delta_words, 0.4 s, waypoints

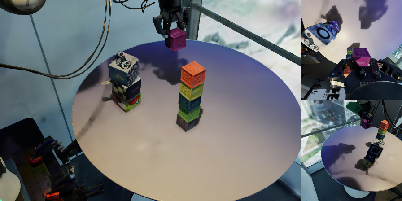R 84 532 868, 18 96 -23, 84 -2 54, 55. Camera 807, 0 69 72, 100 0 0

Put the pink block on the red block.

R right 45 up 66 near 121 tipaway 1 ccw 3 tipleft 2 close 40
